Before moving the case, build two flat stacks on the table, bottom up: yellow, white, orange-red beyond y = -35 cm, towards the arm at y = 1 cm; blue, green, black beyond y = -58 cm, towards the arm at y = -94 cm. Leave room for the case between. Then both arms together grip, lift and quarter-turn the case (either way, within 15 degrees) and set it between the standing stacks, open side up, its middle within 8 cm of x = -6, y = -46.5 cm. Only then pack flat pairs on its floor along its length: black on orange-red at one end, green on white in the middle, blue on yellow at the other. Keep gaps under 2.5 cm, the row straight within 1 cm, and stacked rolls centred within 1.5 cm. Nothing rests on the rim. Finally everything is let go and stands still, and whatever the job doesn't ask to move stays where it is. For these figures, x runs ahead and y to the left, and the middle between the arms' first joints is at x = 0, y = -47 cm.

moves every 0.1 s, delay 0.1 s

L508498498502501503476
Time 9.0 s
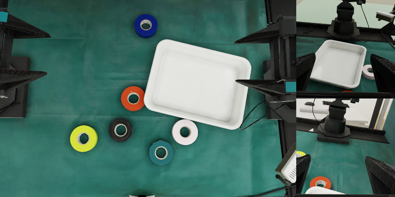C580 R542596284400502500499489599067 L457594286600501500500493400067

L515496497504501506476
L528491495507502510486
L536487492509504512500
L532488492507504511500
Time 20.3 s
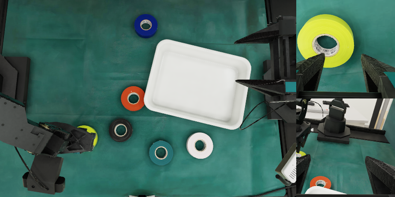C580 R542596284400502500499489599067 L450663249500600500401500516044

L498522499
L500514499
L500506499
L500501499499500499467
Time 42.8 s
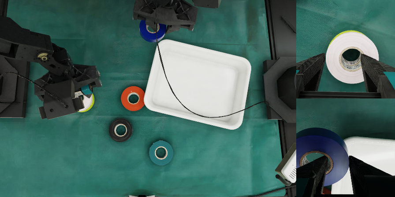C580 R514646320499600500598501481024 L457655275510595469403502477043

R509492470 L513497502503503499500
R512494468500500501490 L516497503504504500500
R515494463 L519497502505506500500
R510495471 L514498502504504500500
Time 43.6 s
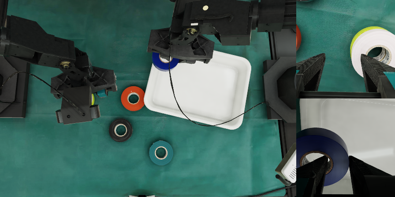C580 R522646298499600500598501481024 L466655276504597478401502489043

R511497471 L515497502504504499500
R513498469 L517497503505505499500
R515498462500500500490 L519498502505506500500
R511498470 L515497501504504499500
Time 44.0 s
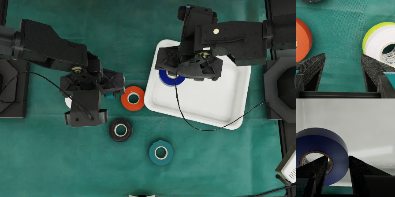C580 R527646287500600500598500481024 L471656277502599483400502496043

R511498471 L514496502504503499500
R513499469 L515496502504504499500
R516499462499499500490 L517497503504505499500
R512499471 L514497501503504499500
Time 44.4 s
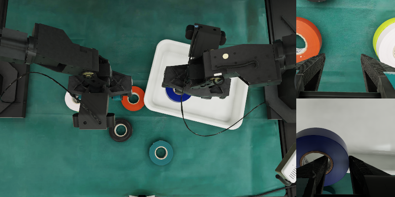C580 R531647277501600500598499481024 L475656277501599488400501501043

R512499471 L513497502503503499500
R513499468 L514496502504504498500
R516499461 L516496502504505498500
R512499470 L512496501503503498500
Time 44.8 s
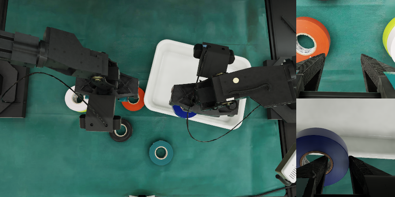C580 R536647266501600500598499481024 L478657278500600492400500506043

R512500472 L511496502502503499500
R513501470 L512497502503503499500
R515501462 L514498502503504498500
R511500472 L510497501502503498500
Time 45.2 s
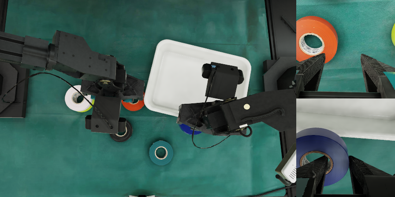C580 R540648255501600500598499481024 L481658278499600495400499509043

R511506474 L510497501502503498500
R512513473 L511498502503503498500
R512514474 L511498501503504498500
R509522483 L509498501503503498500
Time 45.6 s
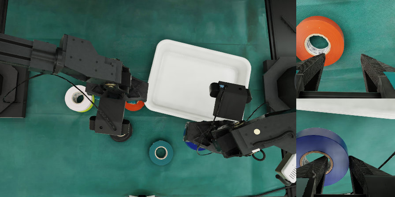C580 R543650245499600499598500482024 L484659278498600498401499513043

R504526495 L508498501502503498500
R502526500 L506499501502502498500
R502519501 L505497501
R502516501 L505497500
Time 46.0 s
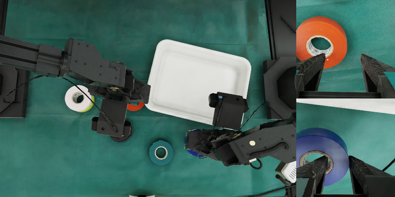C580 R544657244499600499598500483024 L484661279498600500401498515043

R502516501 L505497500
R502515502 L505498500
R502513502 L504497501
R502511502 L504496500
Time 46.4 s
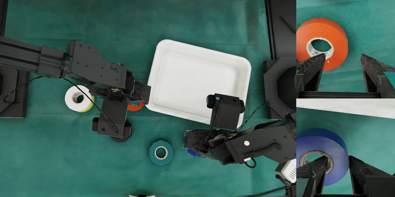C580 R544661244499600499598501483024 L485662279498600500401498516043

R503512502 L504497501
R502512501 L503498501
R503510501 L503497501
R502507501 L502497501
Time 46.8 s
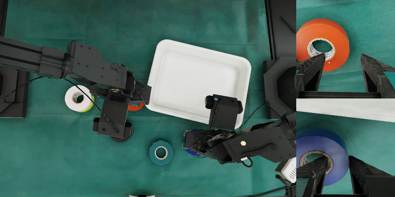C580 R544663244499600499598501483024 L485662279498600500401498516043

R502505502 L503496501
R503504502 L502496501
R503504502 L502496501
R503504502 L502495500
R502503501 L501496501
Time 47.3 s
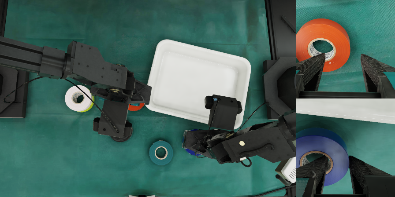C580 R544664244500600500598500482024 L485662279499600500401499516043

R502502501 L501496500
L501496500
L501496500
L501497500
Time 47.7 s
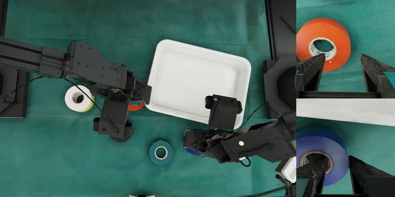C580 R544665244500600500598500482024 L485662279500600500401499516043

hold
hold
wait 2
R500510500 L501513500
R501519500 L502527500499501500500
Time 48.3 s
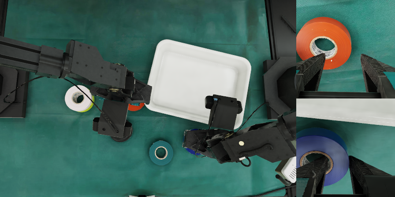C580 R544666244501600500598499482024 L486661279501600500401501516043

R501515500 L500526501
R500506499 L496519501
R500503499 L495511502
R500503499 L495510502
